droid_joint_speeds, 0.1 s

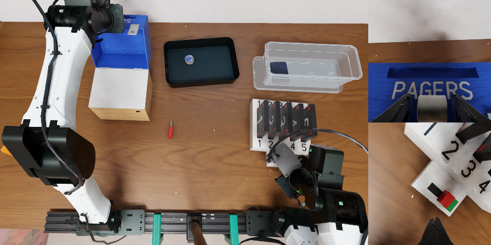R joints -5 36 28 -58 -2 -46, 156 -262 97, 41 -2 -91, 58 -77 28, 0. L joints -2 114 113 -44 1 0, 548 238 265, 71 -2 -70, -3 -100 -1, 36. Camera 62 33 786, 32 0 -95, 1 -100 0

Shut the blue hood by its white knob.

[0.00, 0.00, 0.00, 0.00, 0.00, 0.00, 1.00, 0.00, -0.02, -0.02, 0.01, 0.04, 0.04, 0.71]
